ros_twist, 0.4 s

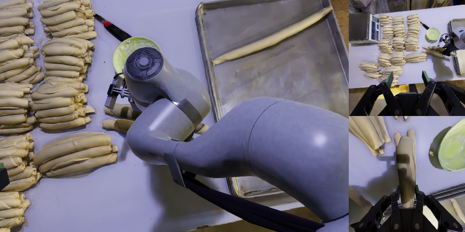R 493 21 102, 2 -3 -100, 92 -39 3, 49. L 354 351 404, 50 -1 -87, -3 -100 -1, 88. Camera 199 29 1014, 30 -5 -95, -18 -98 0

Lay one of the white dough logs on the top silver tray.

right_twist: {linear: {x: 0.000, y: 0.000, z: 0.000}, angular: {x: 0.00, y: 0.01, z: -0.01}}
right_gripper: {position: 0.049}
left_twist: {linear: {x: 0.000, y: 0.000, z: 0.000}, angular: {x: 0.00, y: 0.00, z: 0.00}}
left_gripper: {position: 0.088}
